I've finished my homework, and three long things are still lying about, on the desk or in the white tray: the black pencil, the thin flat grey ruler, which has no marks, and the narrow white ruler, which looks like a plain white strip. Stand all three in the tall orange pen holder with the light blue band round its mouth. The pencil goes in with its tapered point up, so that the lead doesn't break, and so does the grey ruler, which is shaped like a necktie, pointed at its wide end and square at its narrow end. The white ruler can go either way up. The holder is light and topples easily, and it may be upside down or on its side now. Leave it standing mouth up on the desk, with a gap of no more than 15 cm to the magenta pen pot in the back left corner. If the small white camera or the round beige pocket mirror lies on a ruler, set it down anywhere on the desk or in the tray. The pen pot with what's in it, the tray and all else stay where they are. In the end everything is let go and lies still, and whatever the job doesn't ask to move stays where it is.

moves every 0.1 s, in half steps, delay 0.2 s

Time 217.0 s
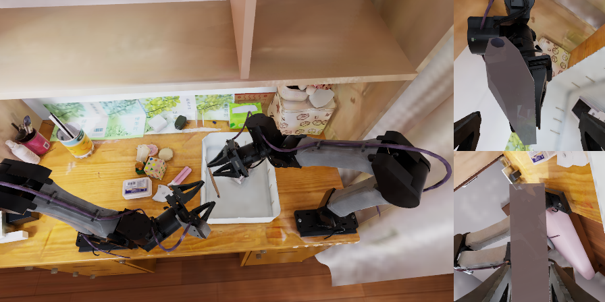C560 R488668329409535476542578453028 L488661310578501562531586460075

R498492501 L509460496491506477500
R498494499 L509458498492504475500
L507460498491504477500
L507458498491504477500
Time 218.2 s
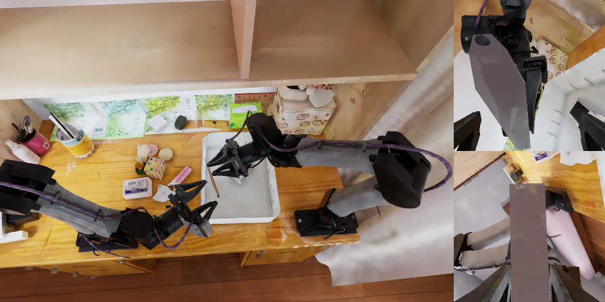C560 R487666329409534476541579454028 L489661310579501561531586459075

L504458499493502478500
L504458499493502478500
L504458499493502478500
L504458499493502478500
L502460499493502480500
L500468500494502482500
L500478500495502486500
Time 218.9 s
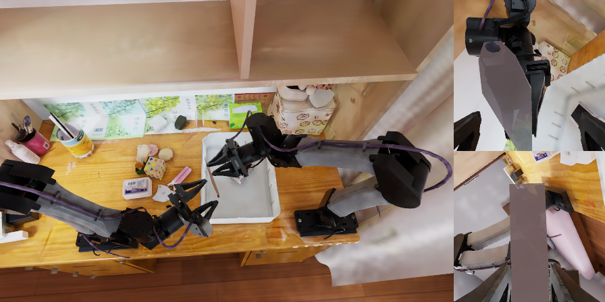C560 R487666329409534476541579454028 L490659310579499561534584457075

L498484501496502491500
L498486501498502491500
L498488499498502493500
L498488499498502493500
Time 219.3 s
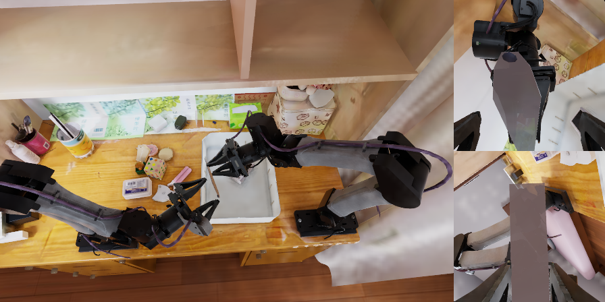C560 R487666329409534476541579454028 L490657310579497561536582457075

L498490499498500493500
L498490499
L505488505
L513486512
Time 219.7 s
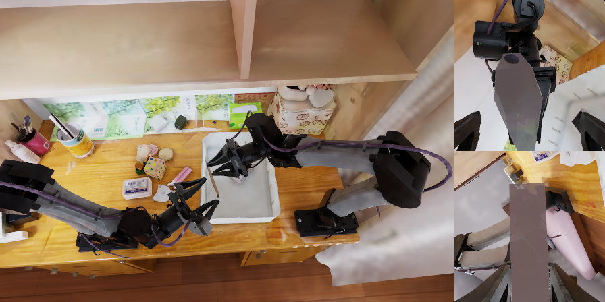C560 R487666329409534476541579454028 L490657310579497561537582456075

L519486515
L521490514
L518494509
L517494506
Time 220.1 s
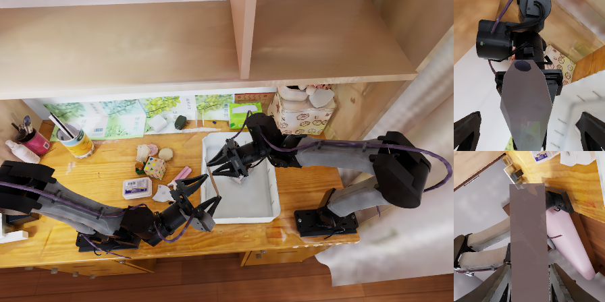C560 R487666329409534476541579454028 L492655313578496562539581457075

L517492506
L519494507
L515498506
L510500501
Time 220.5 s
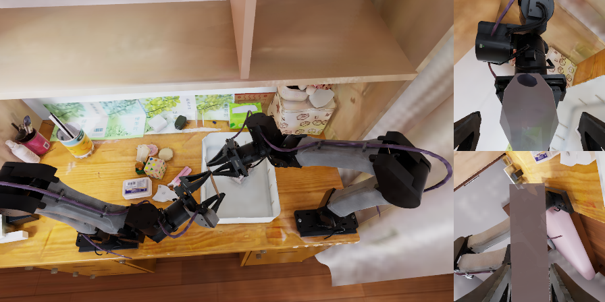C560 R487666329409534476541579454028 L494655314578495562539581456075

L505500497
L503500497
hold
L502500499500502500495
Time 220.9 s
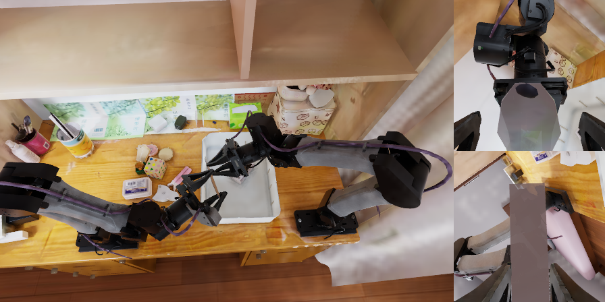C560 R487666329409534476541579454028 L495655315579495561539581456075

L502500499500502500495
L502500499500502500493
L502500499500502500493
L502500499500502500493
L502500501500500500493
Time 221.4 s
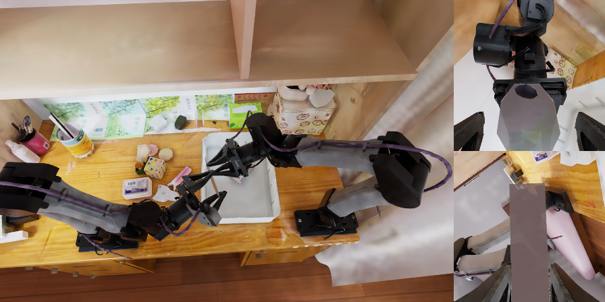C560 R487666329409534476541579454028 L495655315579495561539581456067

L502500501500500500493
L502500501500500500493
L502500501499500502493
L502502501499500502493
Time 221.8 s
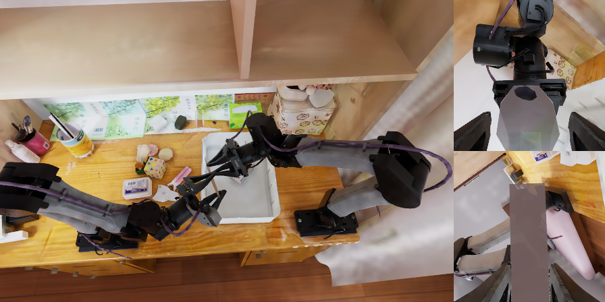C560 R487666329409534476541579454028 L495654315579495561539581456057

L500502500500500500493
L500500500500500500493
L499500502500500500493
L499500502500500500493
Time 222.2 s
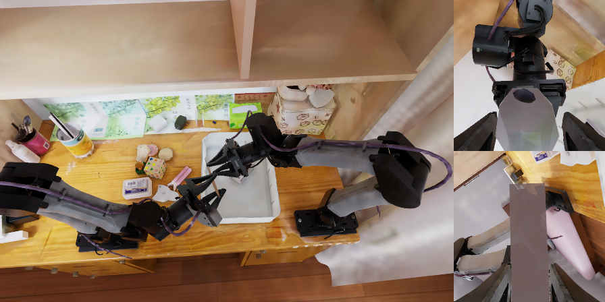C560 R487666329409534476541579454028 L495654315579496561538581456047

L500500500500500500493
L500500500500500500493
L500500500500500500493
L500500500500500500493
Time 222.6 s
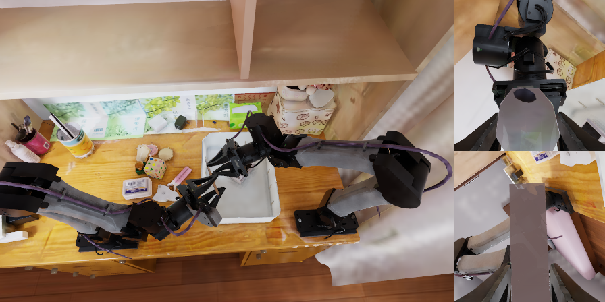C560 R487666329409534476541579454028 L495654315579495561539581456037

L500502500500500500493
L500502500500500500495
L500502500500500500506
hold
